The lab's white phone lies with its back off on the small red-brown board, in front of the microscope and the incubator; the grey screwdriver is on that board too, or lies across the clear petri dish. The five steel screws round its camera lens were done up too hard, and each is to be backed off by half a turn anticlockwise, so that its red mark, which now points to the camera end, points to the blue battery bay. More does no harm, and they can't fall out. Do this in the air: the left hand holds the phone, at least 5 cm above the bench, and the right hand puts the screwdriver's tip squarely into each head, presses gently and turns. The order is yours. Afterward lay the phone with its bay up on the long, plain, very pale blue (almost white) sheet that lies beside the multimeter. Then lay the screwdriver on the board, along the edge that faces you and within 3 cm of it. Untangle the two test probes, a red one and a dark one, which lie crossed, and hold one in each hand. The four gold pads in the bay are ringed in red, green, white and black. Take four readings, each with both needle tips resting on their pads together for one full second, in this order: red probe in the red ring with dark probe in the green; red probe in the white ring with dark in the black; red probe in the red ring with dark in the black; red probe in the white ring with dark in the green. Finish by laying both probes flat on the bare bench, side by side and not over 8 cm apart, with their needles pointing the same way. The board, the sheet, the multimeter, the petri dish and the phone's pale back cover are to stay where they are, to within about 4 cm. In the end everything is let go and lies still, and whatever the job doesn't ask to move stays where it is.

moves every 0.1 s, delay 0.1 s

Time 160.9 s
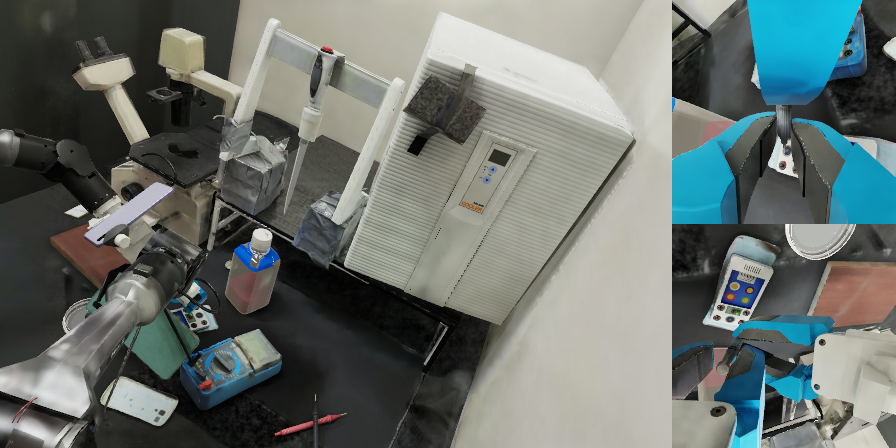C534 R475667409496581559416465542026 L477679417577561481445548432011

R533486475499498490500 L487500507519512498490
R554500474496496484500 L475500514536524497490
R574508473495497479500 L464501519549533497490
R590515471492497476500 L453507523557540499490
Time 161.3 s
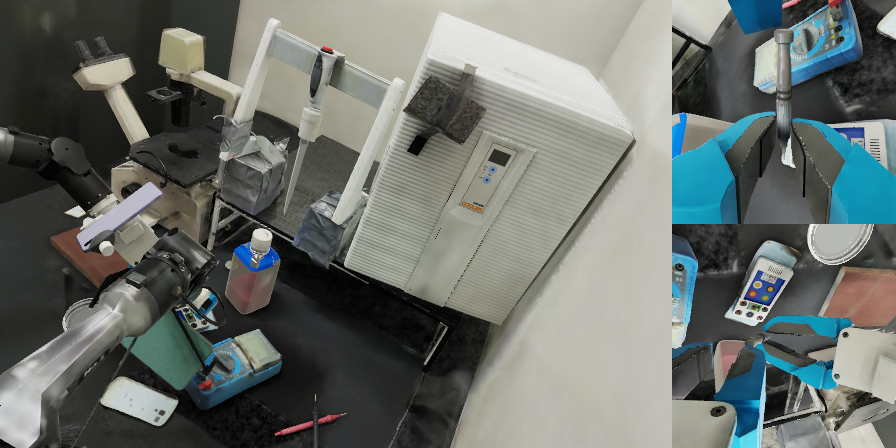C534 R489664400505582557412477541027 L472679420576563484436567462011

R581522469489493479500 L454505520558543499490
R575527467486490484500 L456503519556545500490
R572529466485489487500 L456503518555546501490
R570529466485487491500 L455505519554547502490
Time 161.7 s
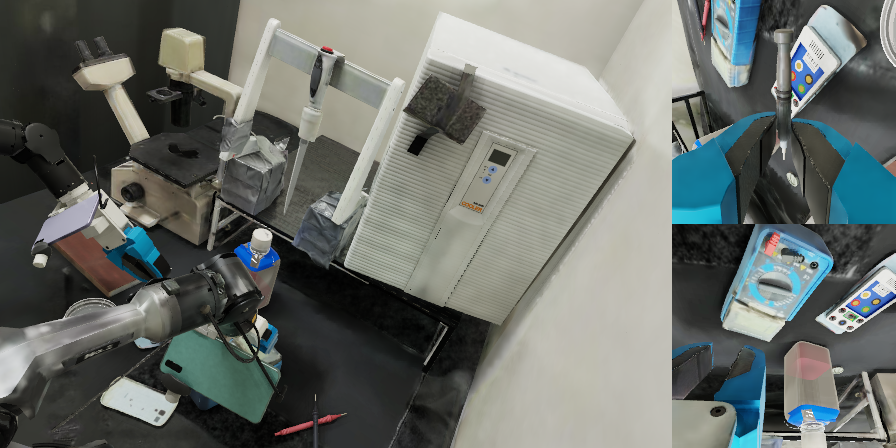C534 R516672388519587546407501536027 L457681428570570489438568539011

R570526467486485493500 L454506519553548504490
R571526466488482494500 L454508518551549506490
R569527465489480495500 L454509518549550507490
R562526467491480496500 L453511518546552509490
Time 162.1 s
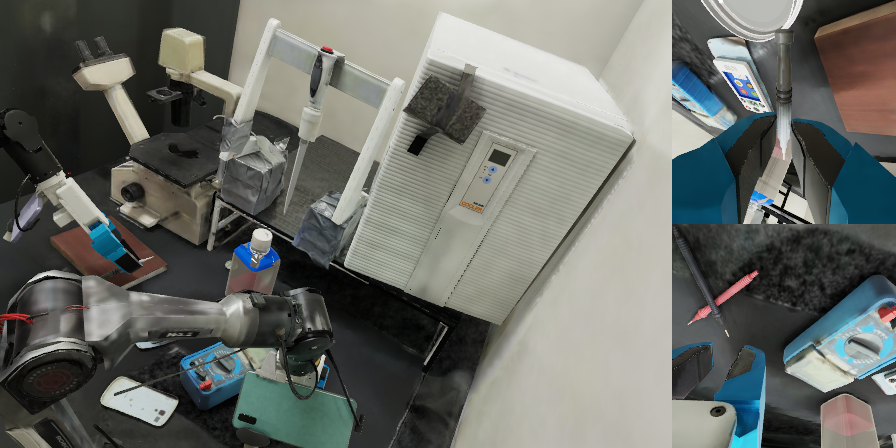C534 R539682376517592535402511518027 L442683434563578494475527593011

R555524470494481497500 L453512517544553511490
R540518478496485497500 L456512517540551511490
R528512485498489498500 L460512518536549511490
R514505495500494499500 L469513515527539509490
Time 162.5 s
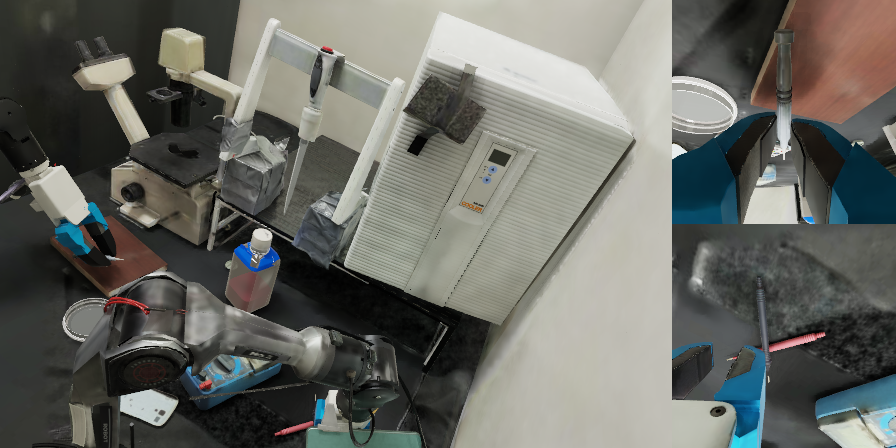C534 R553689367514594532401514500027 L429688439553585497525488596011

R507501499 L477515511519529508490
R502499502 L488517506510516505490
R502499503 L495517503504507502490
R502499503 L498515503
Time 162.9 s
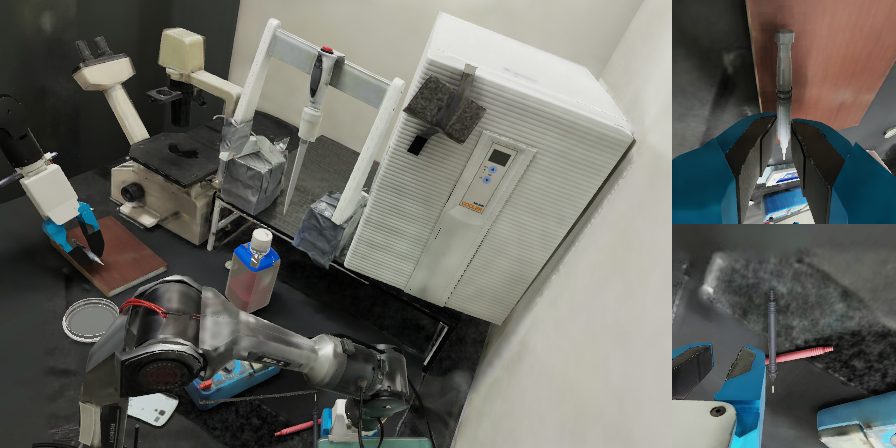C534 R555690366513594531401515497027 L422692442547588498556472578011

R502499503 L499515503
R501499502 L501511502
L502507502
L502504502
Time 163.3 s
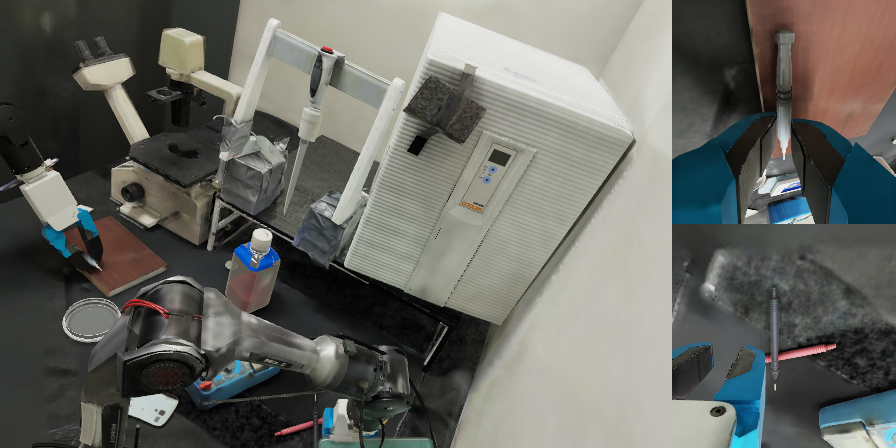C534 R556689367513594533401515497027 L421696442546589498557472578011

L501504501
L500504500500499500516
L500504500499499500516
L500503500499499501512
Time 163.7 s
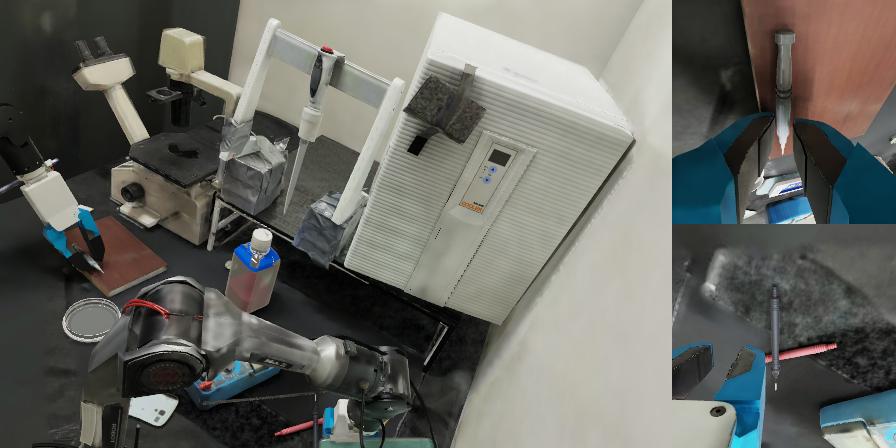C534 R556689367513594533401515497027 L422696443547588499556471578019

L500502499
L500502498
L499502498
L499502498
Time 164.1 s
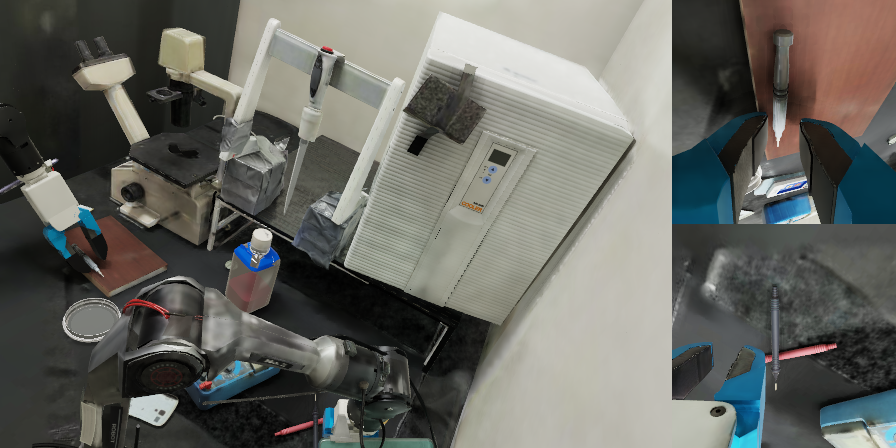C534 R556689367513594533401515497027 L422696443547588499555471578026

L500502498
L499496498
L499490498
L499479498
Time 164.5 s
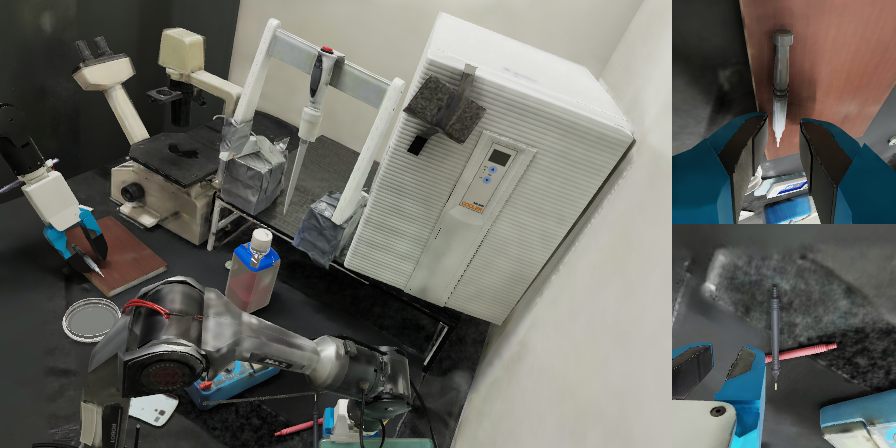C534 R556689367513594533401515497027 L422696443546589499556472578026

L500467499
L509462498509502496500
L517460496518505493500
L528462492529509489500
